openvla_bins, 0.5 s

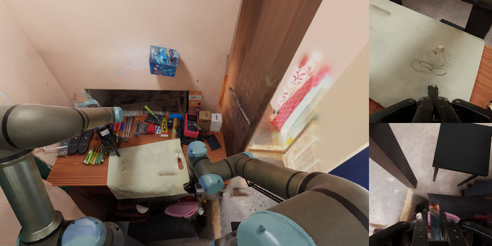R 64 349 879, 4 80 60, -99 13 -11, 19. L -376 174 1010, 40 88 25, -79 47 -38, 0. Camera 912, 0 -63 -78

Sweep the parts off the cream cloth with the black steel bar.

126 127 127 128 128 128 0 128 128 128 128 128 128 0
